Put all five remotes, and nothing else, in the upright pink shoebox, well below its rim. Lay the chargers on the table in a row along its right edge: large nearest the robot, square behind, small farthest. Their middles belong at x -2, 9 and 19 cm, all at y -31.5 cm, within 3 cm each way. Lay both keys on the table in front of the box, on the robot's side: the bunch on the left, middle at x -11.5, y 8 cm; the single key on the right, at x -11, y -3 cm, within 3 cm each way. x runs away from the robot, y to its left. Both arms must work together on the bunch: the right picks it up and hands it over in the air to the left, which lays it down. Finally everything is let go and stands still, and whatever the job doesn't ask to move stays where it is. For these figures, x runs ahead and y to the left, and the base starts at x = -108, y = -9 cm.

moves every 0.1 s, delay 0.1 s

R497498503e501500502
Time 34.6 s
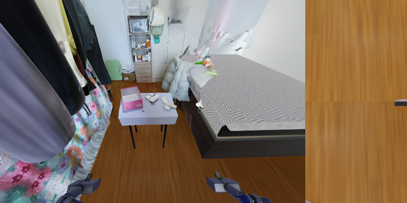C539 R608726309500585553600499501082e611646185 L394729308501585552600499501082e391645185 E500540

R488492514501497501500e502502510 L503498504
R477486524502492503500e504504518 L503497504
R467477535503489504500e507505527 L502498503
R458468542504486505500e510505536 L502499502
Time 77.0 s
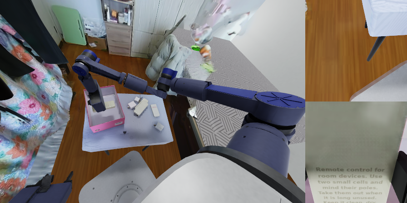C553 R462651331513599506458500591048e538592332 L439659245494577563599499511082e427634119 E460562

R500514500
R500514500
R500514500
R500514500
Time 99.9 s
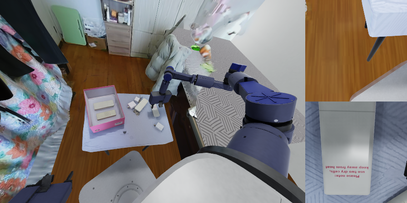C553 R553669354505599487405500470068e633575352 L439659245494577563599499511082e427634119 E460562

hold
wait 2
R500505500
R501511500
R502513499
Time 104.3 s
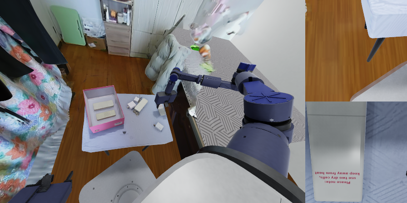C553 R565671358506599487405501467071e641570350 L439658245494577563599499511082e427635119 E460562

R502500500
R503500501
R502499501
R502499501
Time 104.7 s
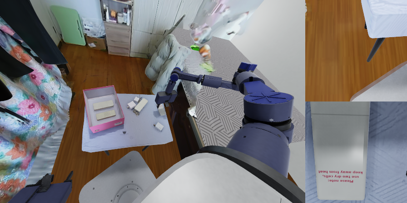C553 R565671358505599487405501467071e641569349 L439658245494577563599499511082e427635119 E460562

R502500501
R502500500
R502500500
R502500501
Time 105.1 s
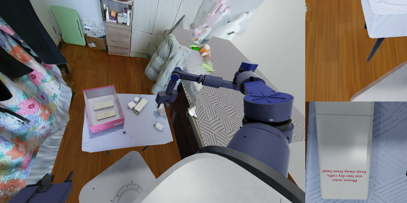C553 R566670358505599487405501467071e642569349 L439658245494577563599499511082e427635119 E460562

R502500501
R502500500
hold
hold
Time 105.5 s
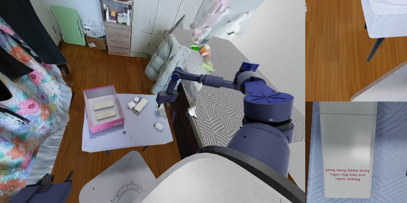C553 R567670359505599487405501467071e643568349 L439658245494577563599499511082e427635119 E460562

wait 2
R501506500
R501511500
R502513500
R502514500
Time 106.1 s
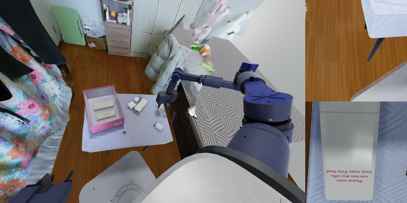C553 R567672359505599487405501468071e643569349 L439658245494577563599499511082e427635119 E460562

R502514500
R502514500
R501514500
R500514499
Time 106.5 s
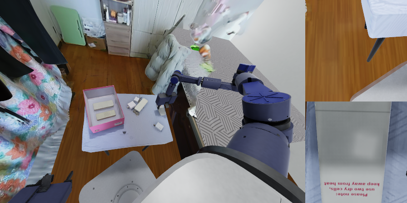C553 R568678359505599487405501468071e642571349 L439658245494577563599499511082e427635119 E460562

R500513499
R500513499
R500510499
R500507499
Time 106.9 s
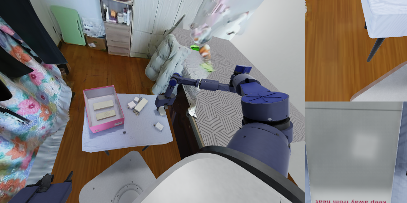C553 R568683359505599487405501468071e641574349 L439658245494577563599499511082e427635119 E460562

R500504500
R500503500
R500502499499500500472
R500501499499500500472
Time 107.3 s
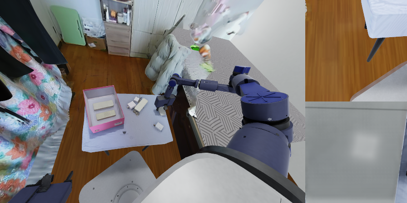C553 R568684359505599487405501468065e640574349 L439658245494577563599499511082e427635119 E460562

R500500500500500500483
R501500500500500500491
R501501500500500500491
R500501500500500500491
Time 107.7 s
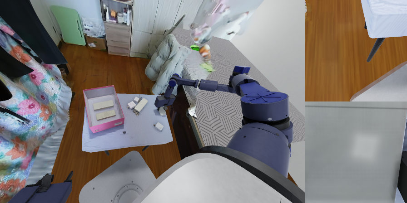C553 R568684359505599487405500467052e640574349 L439658245494577563599499511082e427635119 E460562

R499497500
R500493500
R501491500
R501489500
R500488500500502500490
R500487500500505500490
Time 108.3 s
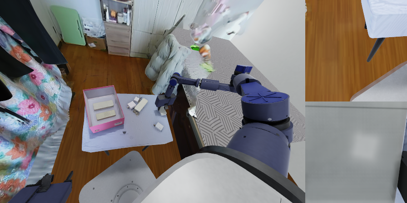C553 R568681359505599487405500467052e641573349 L439658245494577563599499511082e427634119 E460562

R500487500500511500490
R500488500500515500490
R501488500500517500490
R501488500500517500490
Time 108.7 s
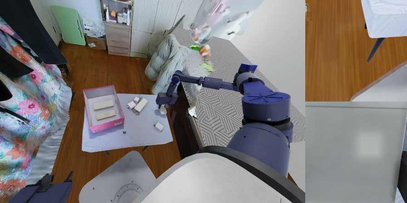C553 R568675358503599486401501485052e644569348 L439658245494577563599499511082e427634119 E460562

R500488501500517500490
R500488501500517500490
R500493500500509500490
hold
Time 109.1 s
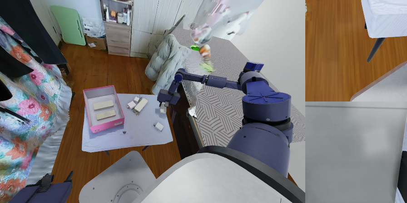C553 R568670359499599486400501509052e646566347 L439658245494577563599499511082e427634119 E460562

hold
hold
R497501502500501500490e497502501
R486501506500504500490e490508505
R472501511501508500490e481515509
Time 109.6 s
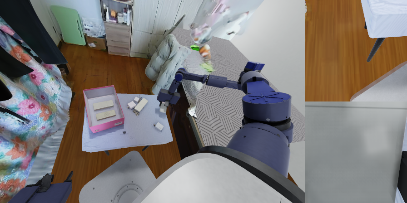C553 R567670359499599486401501512052e645567348 L439658245494577563599499511082e427634119 E460562

R456500515502510501490e471522512
R442497518502513502490e461526514
R430493518502516502490e451527515
R421488515501518503490e441526515
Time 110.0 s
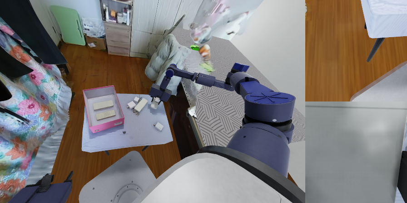C553 R547669366495599489405499530052e631575353 L439658245494577563599499511082e427634119 E460562

R413483511501519503490e433523513
R409478506500520502490e425519511
R406472499499521502490e420513507
R407467491499520502490e419506502
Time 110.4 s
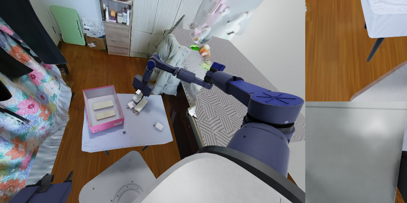C553 R511662370490599492419496558053e604584357 L439659245494577563599499511082e427634119 E460562

R411464483498519501490e420500497
R418462477498519501490e423495492
R427461472498517500490e429490488
R437463469498514499490e436487485
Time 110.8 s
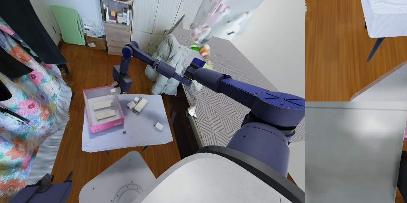C553 R476647363487599493440497580053e572584355 L439659245494577563599499511082e427634119 E460562

R447467470498513499490e445487484
R459473473499510499490e457488485
R472480479499507499490e470490488
R484489487499504499490e483494493
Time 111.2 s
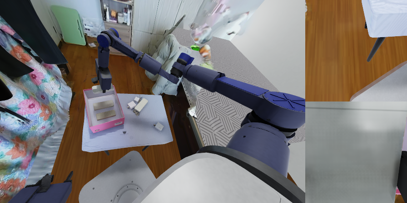C553 R456634352488599493455500589053e551579350 L439659245494577563599499511082e427634119 E460562

R494496495e494498497
hold
hold
hold
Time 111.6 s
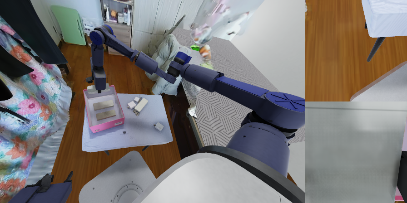C553 R453632349488599493457501590053e547578348 L439659245494577563599499511082e427634119 E460562

hold
R500507500
R500512500
R500514500
R500515499
R500515499
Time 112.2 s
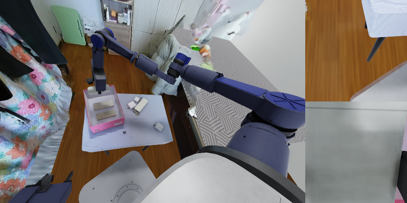C553 R453636350488599493458501591053e547579347 L439659245494577563599499511082e427634119 E460562

R501515500
R501515500
R500514500
R500514499
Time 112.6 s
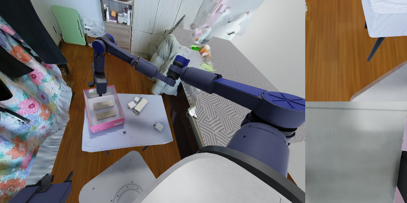C553 R453642350488599493458501591053e548582346 L439659245494577563599499511082e427634119 E460562

R500515499
R500515500
R500514500
R500514499
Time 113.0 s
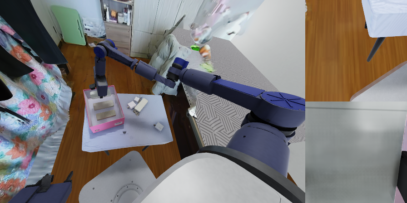C553 R453648350488599493458501591053e548584346 L439659245494577563599499511082e427634119 E460562

R500515500
R500515500
R501514499
R501514499
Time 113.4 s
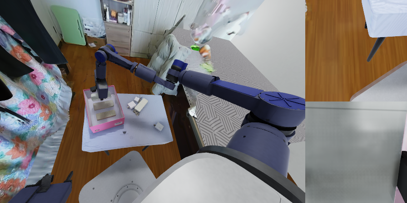C553 R453654350488599493458501591053e548587344 L439659245494577563599499511082e427634119 E460562

R500515500
R500515500
R500515499
R500514499
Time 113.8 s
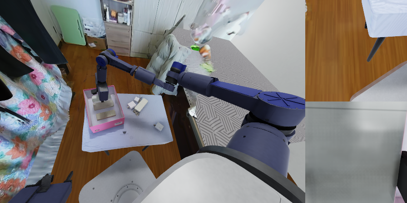C553 R453660350488599493458501591053e548589343 L439659245494577563599499511082e427634119 E460562

R500514499
R500515500
R500515499
R500514499
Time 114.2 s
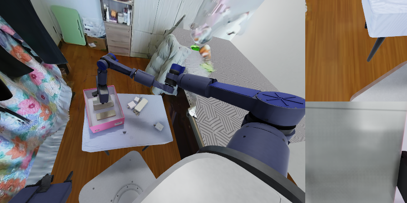C553 R453665350488599493458501591053e548591342 L439659245494577563599499511082e427634119 E460562

R500514500
R500514500
R501515499
R501514499
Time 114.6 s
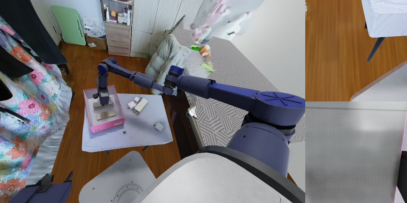C553 R453671350488599493458501591053e548593340 L439659245494577563599499511082e427634119 E460562

R500514499
R500511499
R500508499
R500504500500500500514
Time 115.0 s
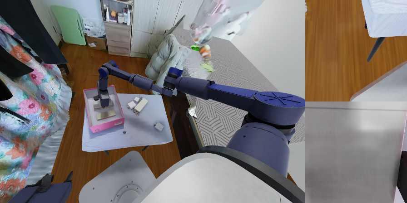C553 R453676350488599493458501591053e547594339 L439659245494577563599499511082e427634119 E460562

R500502500500500500514
R500501500500500500508
hold
hold
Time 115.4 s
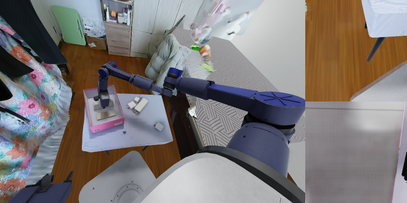C553 R453677350488599494458501591065e547594339 L439659245494577563599499511082e427634119 E460562

hold
R500495500
R500489499
R501487500
R500487500
R500487501
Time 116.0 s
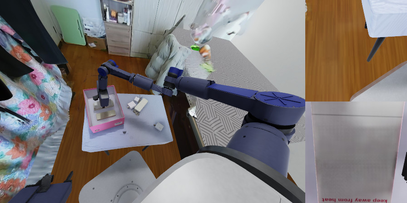C553 R453673349488599493457501590065e547594339 L439659245494577563599499511082e427634119 E460562

R500487500
R500487500
R500487500
R500487500
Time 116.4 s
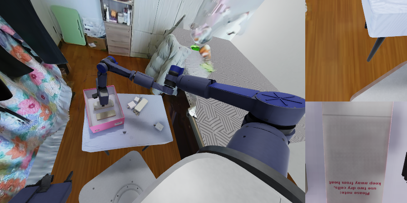C553 R453668349488599493457501590065e548592341 L439659245494577563599499511082e427634119 E460562

R501487501
R501487501
R500487501
R500487500
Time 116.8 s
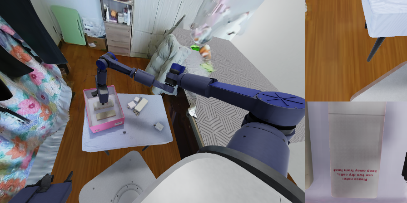C553 R453662349488599494457501590065e548590342 L439659245494577563599499511082e427634119 E460562

R500486500
R500486500
R500487500
R500487500
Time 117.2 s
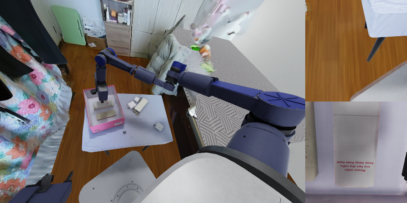C553 R453656349488599494457501590065e548588344 L439659245494577563599499511082e427634119 E460562

R500487501
R500487501
R500487500
R500487500
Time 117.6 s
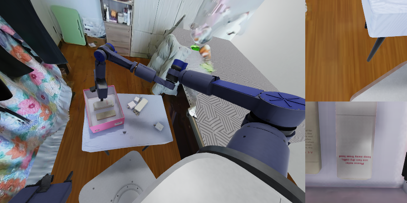C553 R453651349488599493457501590065e548586345 L439659245494577563599499511082e427634119 E460562

R500487500
R500487500
R500487501
R500486501
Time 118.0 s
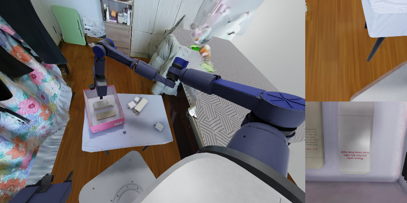C553 R453645349488599493457501590065e548583346 L439659245494577563599499511082e427634119 E460562

R500487500
R500487500
R501487500
R500486501
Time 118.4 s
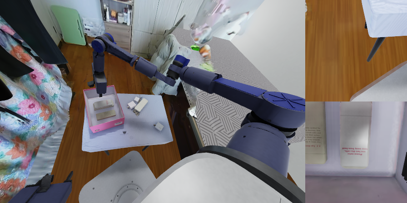C553 R453640349488599493457501590065e547581347 L439659245494577563599499511082e427634119 E460562

R500487500
R500487500
R500487500
R500492501
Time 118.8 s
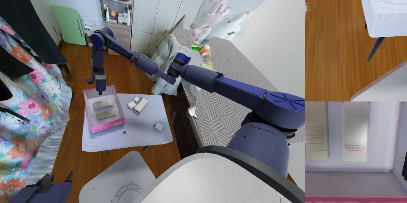C553 R453634349488599493457501590065e547579347 L439659245494577563599499511082e427634119 E460562

R500498500
hold
hold
R503502501e504502501
R509508504500503500500e510507504
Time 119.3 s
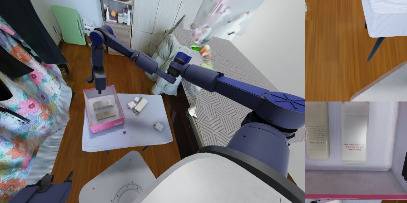C553 R453633350488599494457501590065e547578348 L439659245494577563599499511082e427634119 E460562

R518515506500508500500e520513506
R528523508499511499500e530519508
R538529508499514499500e538523508
R547534507499516499500e547525508
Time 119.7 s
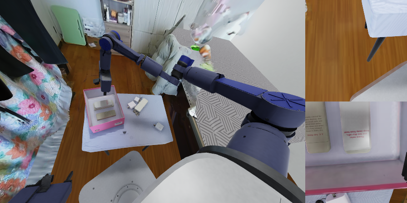C553 R462639352488599495470501595065e556583350 L439659245494577563599499511082e427634119 E460562

R555537504499517498500e554525506
R563538500499519497500e560524503
R569538495500519497500e565521500
R575536489500519496500e569517497
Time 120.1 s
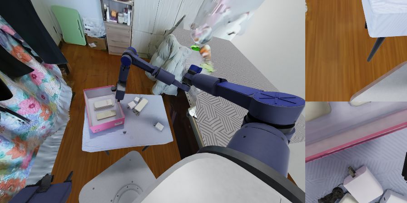C553 R485653353489599497497503600065e579593352 L439659245494577563599499511082e427634119 E460562

R578533482499519495500e569511494
R579529476499518495500e569505492
R579523471499516495500e568498490
R577517467499515495500e564493489
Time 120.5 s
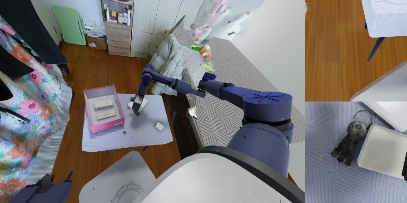C553 R517666345495600499525502597065e607597350 L439658245494577563599499511082e427634119 E460562

R573512464499514495500e558488488
R568507463499512495500e551484489
R560503465499510495500e543482490
R551500468499509495500e534483491
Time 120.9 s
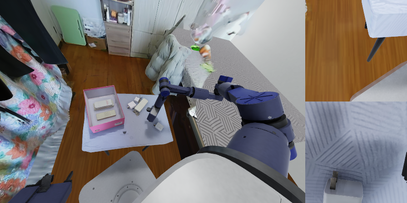C553 R546670330501600498544501590065e631592346 L439658245494577563599499511082e427634119 E460562

R541498473499507496500e526485493
R530497480499504497500e519488495
R518498488499502498500e511492497
R507500495e504497499
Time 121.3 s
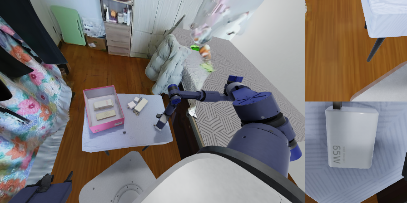C553 R562669320506600496552500585065e641586343 L439658245494577563599499511082e427634119 E460562

hold
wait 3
R499505500
R499511500500501500500
R499513500
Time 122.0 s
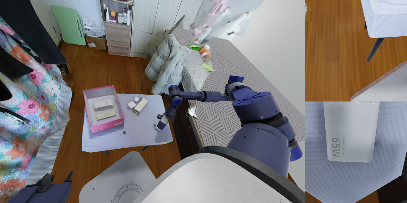C553 R563670319507600496553500585065e642586342 L439658245494577563599499511082e427634119 E460562

R499513499
R499513499
R499513499500501500500
R499513499
